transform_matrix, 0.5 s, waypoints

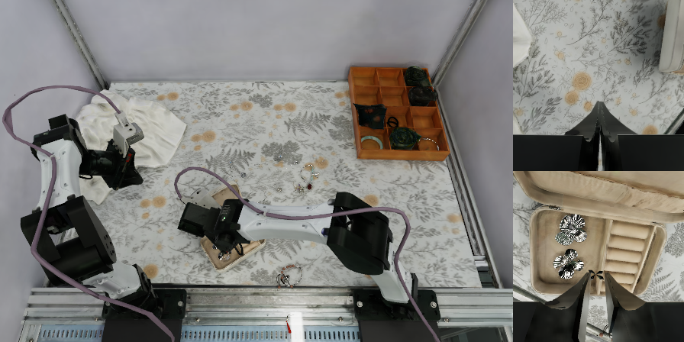R 155 102 65, 40 18 -90, 68 -71 16, 16. L 277 326 167, 35 -62 -70, -75 -63 19, 0. Camera -180 10 971, 51 2 -86, 1 -100 -2
right matrix: 0.614 0.680 0.401 0.155 0.677 -0.714 0.177 0.102 0.407 0.163 -0.899 0.065; gripper: 0.016
left matrix: 0.561 -0.750 0.350 0.277 -0.462 -0.634 -0.620 0.326 0.687 0.186 -0.702 0.167; gripper: 0.000

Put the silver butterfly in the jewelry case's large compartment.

right matrix: 0.662 0.588 0.465 0.154 0.599 -0.788 0.144 0.111 0.451 0.183 -0.874 0.044; gripper: 0.009
left matrix: 0.559 -0.751 0.350 0.277 -0.463 -0.634 -0.620 0.326 0.688 0.185 -0.702 0.167
